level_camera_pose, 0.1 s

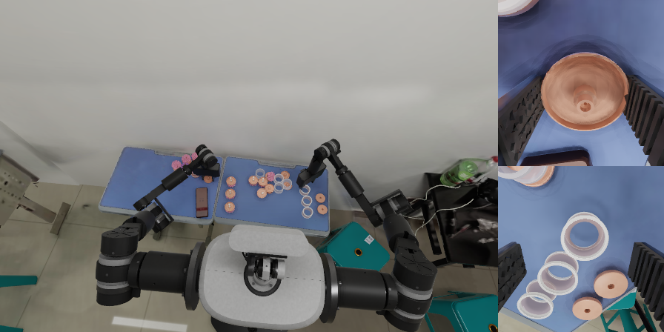R 315 1206 594, 0 100 0, 83 0 56, 69. L -207 1287 665, -1 100 0, 99 1 -11, 51. Camera 1301, 1 87 50, 100 -1 0
R579801398500600500583500556069 L448822416499600500599501489051

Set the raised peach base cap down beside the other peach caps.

R573796398492600501580506560070 L450813416504600499599495489045
